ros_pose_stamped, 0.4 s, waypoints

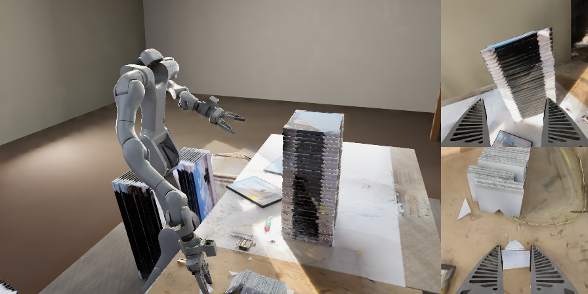R 472 -471 17, 31 7 -95, 20 -98 0, 59. L 364 254 485, 94 -1 -35, -12 -95 -29, 119. Camera 967 -1663 1095, -32 88 -34, 94 35 0
right_pose: {position: {x: 0.4717, y: -0.4707, z: 0.0174}, orientation: {x: -0.983, y: -0.098, z: -0.157, w: 0.018}}
right_gripper: {position: 0.0587}
left_pose: {position: {x: 0.3642, y: 0.2545, z: 0.4846}, orientation: {x: -0.810, y: 0.132, z: -0.565, w: 0.086}}
left_gripper: {position: 0.1187}

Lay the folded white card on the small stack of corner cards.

right_pose: {position: {x: 0.4725, y: -0.4637, z: 0.0467}, orientation: {x: -0.983, y: -0.098, z: -0.157, w: 0.018}}
right_gripper: {position: 0.0573}
